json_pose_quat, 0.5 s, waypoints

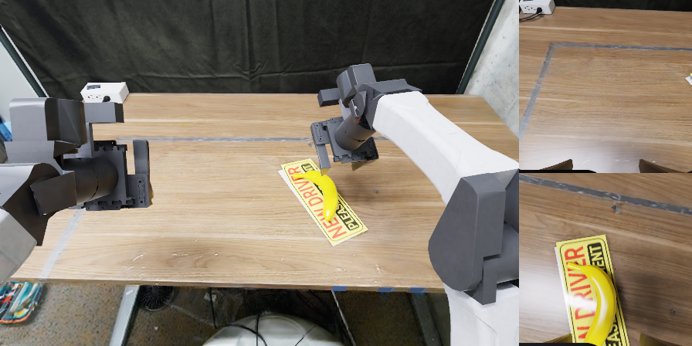R 491 -158 119, 47 9 -88, 19 -98 0, 74. L 341 251 220, 76 1 -65, 1 -100 1, 74. Camera 10 23 621, 69 0 -73, -1 -100 -1
{"right": {"position": [0.491, -0.158, 0.119], "rotation": [0.024, -0.964, -0.095, -0.246], "gripper": 0.074}, "left": {"position": [0.341, 0.251, 0.220], "rotation": [0.000, -0.909, -0.008, -0.416], "gripper": 0.074}}

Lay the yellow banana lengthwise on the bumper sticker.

{"right": {"position": [0.493, -0.158, 0.118]}}
